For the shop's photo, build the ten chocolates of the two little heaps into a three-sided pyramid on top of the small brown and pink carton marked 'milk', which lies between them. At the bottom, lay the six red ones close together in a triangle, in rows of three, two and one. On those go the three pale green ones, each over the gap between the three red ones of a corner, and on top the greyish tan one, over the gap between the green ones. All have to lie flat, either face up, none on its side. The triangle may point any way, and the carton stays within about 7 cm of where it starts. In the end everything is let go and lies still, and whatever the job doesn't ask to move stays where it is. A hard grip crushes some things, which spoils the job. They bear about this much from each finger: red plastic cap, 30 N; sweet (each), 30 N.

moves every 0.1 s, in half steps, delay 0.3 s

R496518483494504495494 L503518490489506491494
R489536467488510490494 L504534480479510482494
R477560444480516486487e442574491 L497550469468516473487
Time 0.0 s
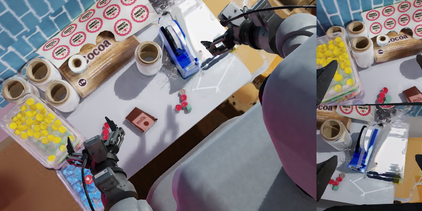C581 R531754346457581541566497575101e650678295 L450756283459558570588504548100e516678150

R471576431476518485487e430574517 L498564465462522465487
R468590423474516481487 L492572459459524465487
R469596425474518481487 L491578458457522464487e231466511
R468604423474520481487e408572482 L494588458456524463487e153414545
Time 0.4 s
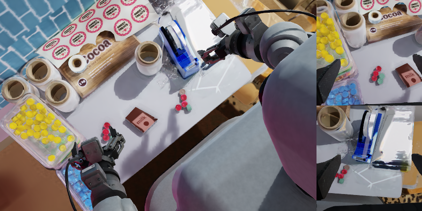C581 R529765336469589534573499568088e641688292 L454769276482579558593494537088e501678150

R474612426474520478487e410560489 L499610439446530462487e158400601
R474618426474518478487 L484606426448526469487e241414624
R475624427474518478487 L473588430455518475487e317434623
R485604440479516482487e425532508 L466556448471510488487e389452585
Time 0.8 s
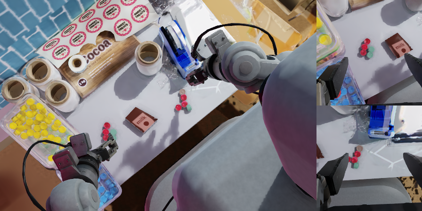C581 R524786320486597519582500557071e624702290 L458783271512592538594476526071e462674157

R491582458485512487487e446518530 L469526471486504498487e442466548
R498544487494504492487 L483508489496502502487
R500516494498502496487 L500502497500502500487
R498500499500500500487 L500500500500500500487
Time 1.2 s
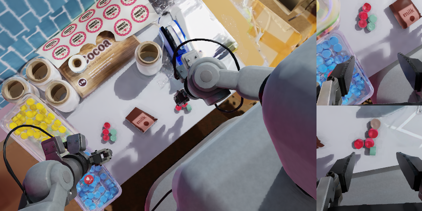C581 R520806307499600505588498548054e610709288 L455794262524595519593472524054e435666172

R498500499500500500487 L497500500500500500487
R498500499500500500487 L497500500500500500487
R500500500500500500490 L498500499500500500488
R500500500500500500494 L498500499500500500493
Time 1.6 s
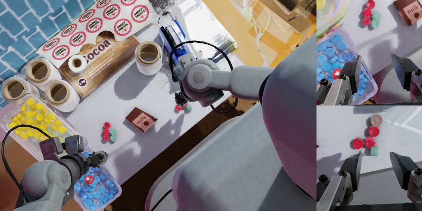C581 R520808306500600504588498547037e607710290 L456794262525595519593471524037e433664173

hold
hold
hold
R498508506
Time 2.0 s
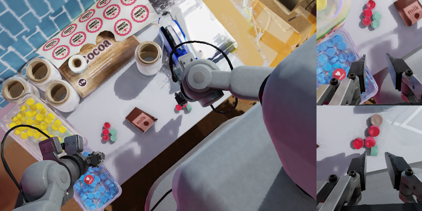C581 R520808306500600504588498547028e607710291 L455794262525595519593471524027e433664173

R494514513
R489528522e484498550
R485538527e479498566
R494538532
R496532523
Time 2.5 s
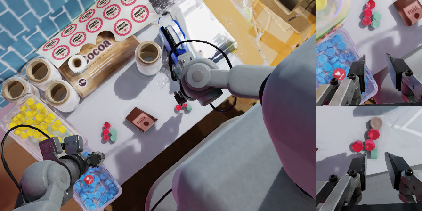C581 R518810307500600503588499547028e606710293 L455794262525595519593471524027e433664173

R499528510e487496537
R499528504e488494539
R503524505
R505522504
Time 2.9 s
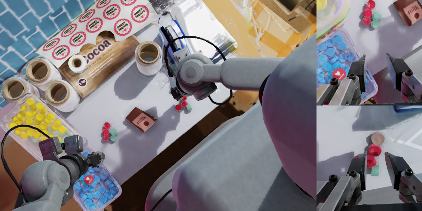C581 R516817312500600503588498547028e603710301 L455794262525595519593471524027e433664173

R502512501
R500506500e497498513
Re497498513
hold
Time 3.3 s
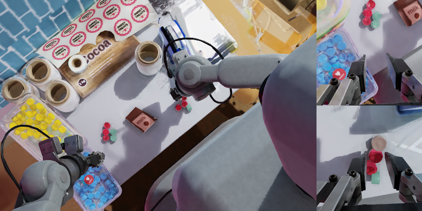C581 R517821312501600504588497548028e601710305 L455794262525595519593471524027e433664173

R503500503
hold
hold
hold
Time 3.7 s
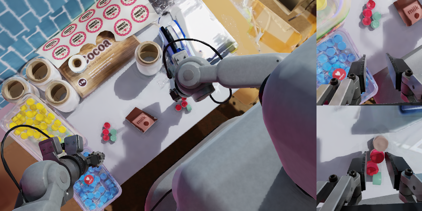C581 R517821312500600504588498548028e601709306 L455794262525595519593471524027e433664173

hold
R500500500500500500494
R500500500500500500494
R500500500500500500487
R499500502500500500487
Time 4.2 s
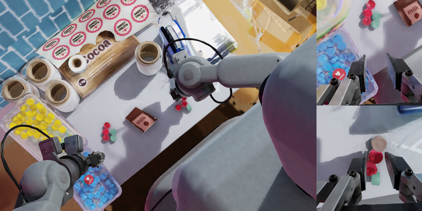C581 R517821312501600504588498548026e601709306 L455794262525595519593471524027e433664173

R500500500500500500489
R500500500500500500494
R500500500500500500494
R500500500500500500494
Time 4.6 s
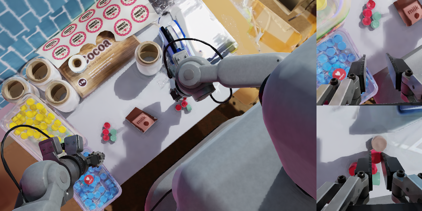C581 R517821312501600504588498548015e601709306 L455794262525595519593471524027e433664173

R500480500500500500504
R500460500
R471460488500494500500
R444472474500488500500e459506518
R404474456500482503500e421510519
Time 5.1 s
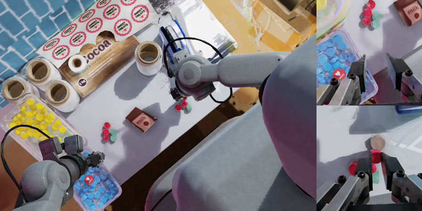C581 R517817313501600504588497547015e599709307 L455794262525595519593471524027e433664173

R388476453502476501500
R377482444500474500500
R380490446500476500500e374500509
R409498462501482498500e397490520
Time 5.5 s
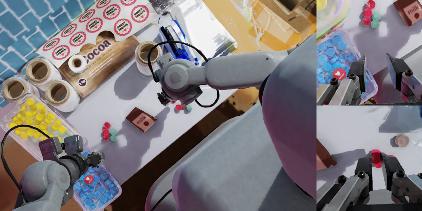C581 R501812306500600504582498557015e589710309 L455794262525595519593471524027e433664173

R431502479503484500500
R467506490501492498500
R491504495e482496506
Re495496509
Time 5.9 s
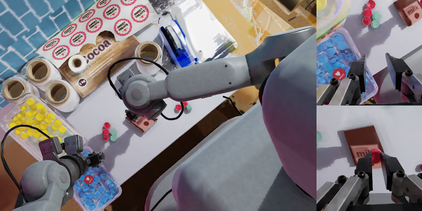C581 R481810297499600504574498568015e570710310 L455794262525595519593471524027e433664173

hold
hold
hold
hold
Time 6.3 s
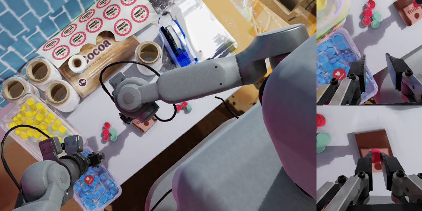C581 R480811296499600504573498568015e566710311 L455794262525595519593471524027e433664173

R499508502
R497514500
R497516500e484488526
R497514497e481486531
R499510507
R502510504
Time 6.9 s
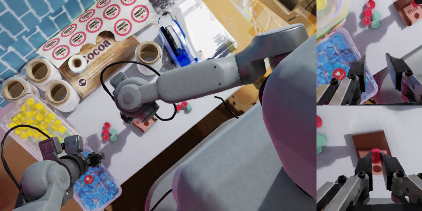C581 R480813295500600503573498568015e565709312 L455794262525595519593471524027e433664173

R500506500
Re494494513
Re494494513
hold
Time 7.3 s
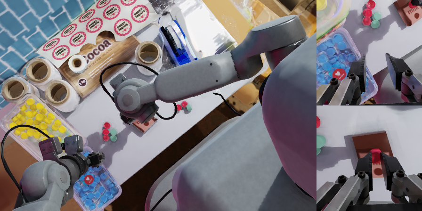C581 R480815297500600504573497568015e563708315 L455794262525595519593471524027e433664173

hold
hold
hold
R500500500500500500514
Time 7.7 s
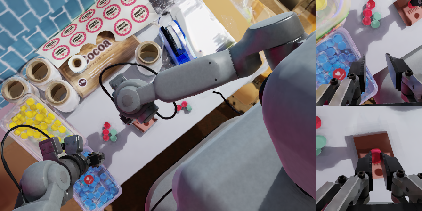C581 R480815296500600504573498569015e563707316 L455794262525595519593471524027e433664173

R500500500500500500512
R500500500500500500509
hold
hold
hold
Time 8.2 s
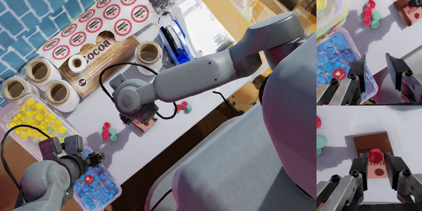C581 R480815296500600504573498569026e563707316 L455794262525595519593471524027e433664173

hold
R500484500
R500470500
R519474505500484503500
R541486511500468503500e528476560
R580500520500448500500e541462587
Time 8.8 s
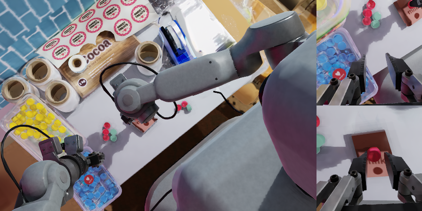C581 R481813297500600504573497568026e564706319 L455794262525595519593471524027e433664173

R593498523500432500500
R604508525503428500500
R603514521502430501500
R585514514500444500500e512442573
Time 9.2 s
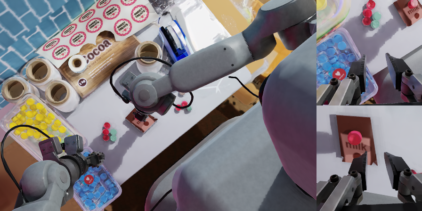C581 R493812301498600503546498589026e571700331 L455794262525595519593471524027e433664173

R566512514501458498500e490444562
R526504509502476501500
R510500503500492500500
R497498497
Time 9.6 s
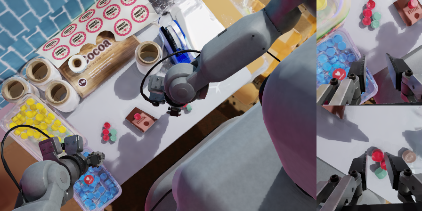C581 R509815304497600503508498600026e578692343 L455794262525595519593471524027e433664173

R497498497
hold
hold
R501512496
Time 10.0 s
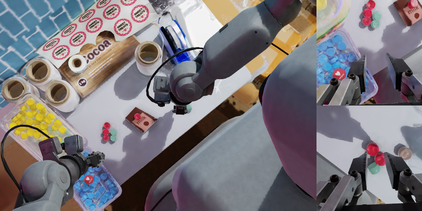C581 R510815305497600502505498600026e576689346 L455794262525595519593471524027e433664173

R501528496
R502532494e466496500
R503528497e458490506
R500518506
R499514507
R499508502e478492505
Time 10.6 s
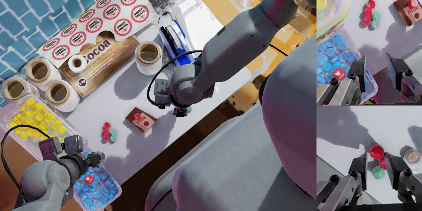C581 R510820303496600502504498600026e573689346 L455794262525595519593471524027e433664173

Re479492506
hold
hold
hold
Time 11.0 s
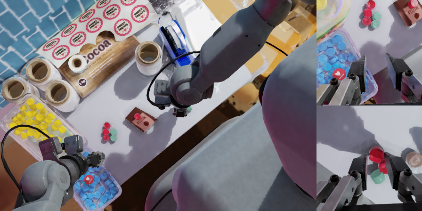C581 R510822304496600502504498600026e569688346 L455794262525595519593471524027e433664173

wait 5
R500500500500502500494
R500500500500500500494
R502500501501500498487
R502500501501500498488
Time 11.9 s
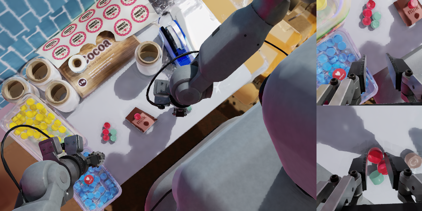C581 R510822304496600502505498600025e568687347 L455794262525595519593471524027e433664173

R500500500500500500490
R500500500500500500494
R500500500500500500494
R502500501500500500494
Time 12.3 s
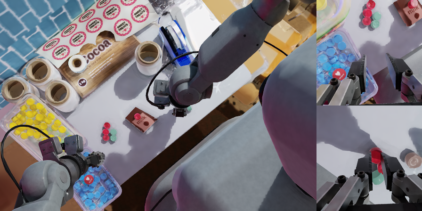C581 R510822304497600503505498600015e568687347 L455794262525595519593471524027e433664173

R502472501500500500504
R500444500
R465448492499496502500
R435466484499494502500e430472509
R397476479499490502500e389474492
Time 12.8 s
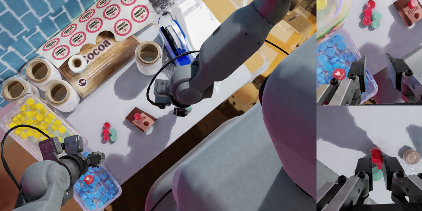C581 R511818305498600503505497600015e566686347 L455794262525595519593471524027e433664173

R374478488503484503500
R391488492504488501500
R418496491503494500500
R462502499e451484487
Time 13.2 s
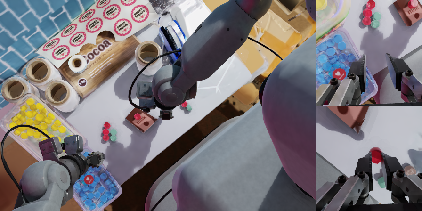C581 R493812300497600502497498600015e554682347 L455794262525595519593471524027e433664173

R485500503e472482500
R499502510
R502502504
hold
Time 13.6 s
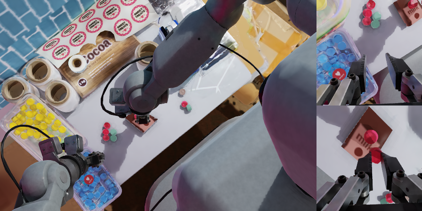C581 R483811299497600503495497600015e543681343 L455794262525595519593471524027e433664173

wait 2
R500510500
R498522499
R497524497
R498520496e475492489
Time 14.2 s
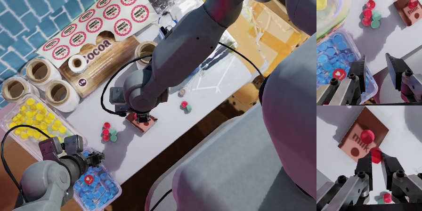C581 R483812299497600503495497600015e542680343 L455794262525595519593471524027e433664173

R495512496e473486495
R495508503
R497504503
hold
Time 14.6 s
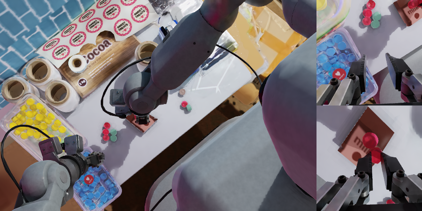C581 R482816298497600502495498600015e540680341 L455794262525595519593471524027e433664173

hold
hold
R498500499500498500514
R498500499500498500512
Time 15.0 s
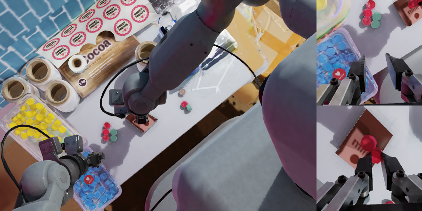C581 R482816299497600503495497600015e538680340 L455794262525595519593471524027e433664173

R499500502500500500509
hold
hold
hold
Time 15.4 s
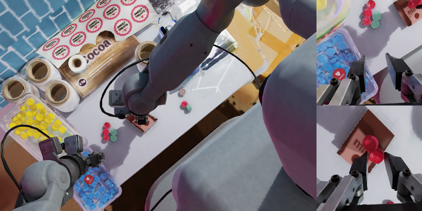C581 R482816298497600503494497600026e538680340 L455794262525595519593471524027e433664173

hold
R500484500
R500470500
R518458513493512505500 L515510513494500508500
R540454524488524508500 L528520526487502515500e491532545
R571442549483542511500 L547542571483504523500e477560608
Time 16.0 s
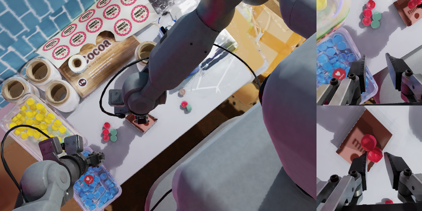C581 R482814299497600503495497600026e541678344 L455794262525595519593471524027e432666176

R584428550476552516500e655446589 L536564593478506529500
R594428559473556516500e679442573 L516566592482506524500
R592434552473554516500 L489562569486504520500
R573450538480544512500 L477538530491502511500e492512577
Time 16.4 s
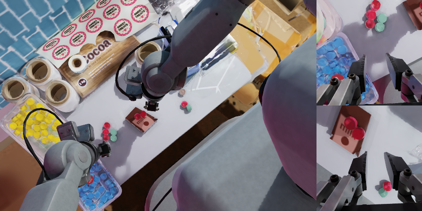C581 R494803309488599494522509597026e561671355 L460803272508599506596490526027e431674189

R553464527485532508500 L494514510e483490545
R523480504492516506500 L493502499
R512494502497506503500e528502495
R501498490e510508495
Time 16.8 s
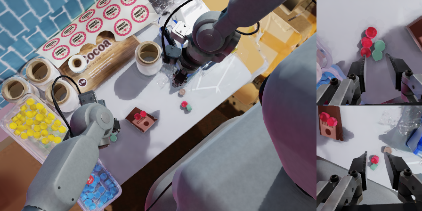C581 R510794318476596485549525583026e588663363 L458811281501600500597499525027e431682207

R501500496
R501500496
hold
hold
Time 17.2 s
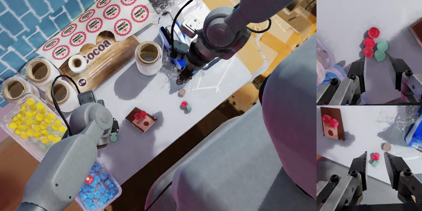C581 R511793319474595485551527582026e594662363 L458811281500600499597500524027e429681209

hold
hold
hold
hold
L499506507
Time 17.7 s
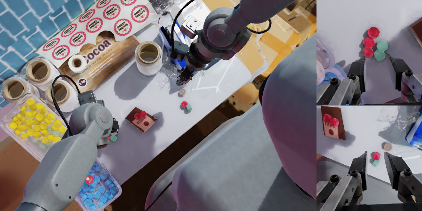C581 R511793318474595485551527582026e594662363 L458811280501600499597500524027e430681209

L496512515
L494522526
L491532532e495500559
L492532528e491492563
L486526520
L489524509
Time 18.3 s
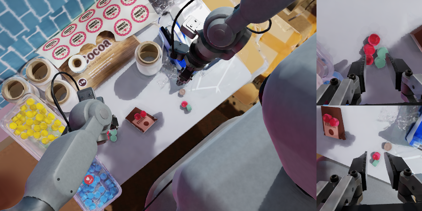C581 R511793318474595485551527582026e594662363 L458815285502600500597498525027e430682214

L497526503
L500524500e496492536
L503522497e493488539
L494512500
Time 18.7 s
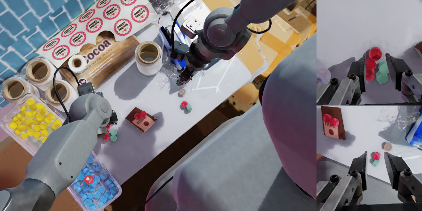C581 R511793318474595485551527582026e594662363 L456820288501600500597500525027e429682222

L496504499
hold
hold
hold
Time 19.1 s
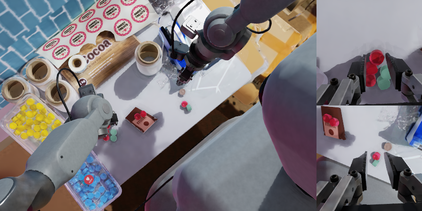C581 R511793318474595485551527582026e594662363 L456823287500600499597500525027e429681226

L502500501500500500494
L502500501500500500494
L502500501500500500487
L502500501500500500488
L502500501500500500490
L500500500500500500494
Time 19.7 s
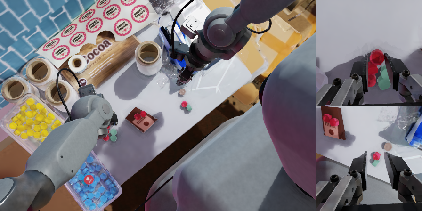C581 R511793318474595485551527582026e594662363 L456823287501600499597500525019e429681226

L500500500500500500494
L500500500500500500494
L500480500500500500504
L500460500
